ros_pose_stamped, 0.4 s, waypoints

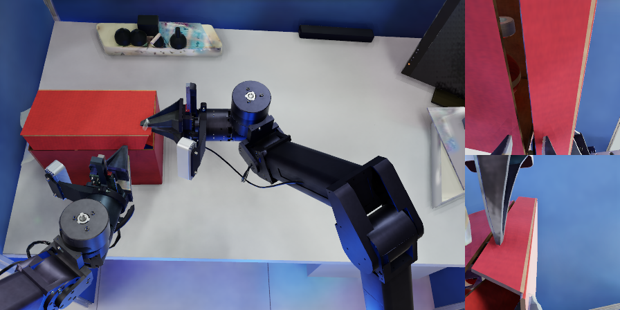R 383 109 194, -1 100 0, 31 0 95, 3. L 329 149 175, 96 -16 -21, 21 0 98, 22. Camera 6 4 868, 43 -5 -90, -1 -100 5
right_pose: {position: {x: 0.3830, y: 0.1091, z: 0.1943}, orientation: {x: -0.110, y: -0.699, z: -0.697, w: 0.116}}
right_gripper: {position: 0.0025}
left_pose: {position: {x: 0.3289, y: 0.1488, z: 0.1745}, orientation: {x: 0.586, y: 0.511, z: 0.398, w: 0.486}}
left_gripper: {position: 0.0221}

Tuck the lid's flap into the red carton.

right_pose: {position: {x: 0.3815, y: 0.1086, z: 0.1959}, orientation: {x: -0.106, y: -0.698, z: -0.698, w: 0.118}}
right_gripper: {position: 0.0000}
left_pose: {position: {x: 0.3385, y: 0.1498, z: 0.1654}, orientation: {x: 0.596, y: 0.511, z: 0.398, w: 0.475}}
left_gripper: {position: 0.0220}
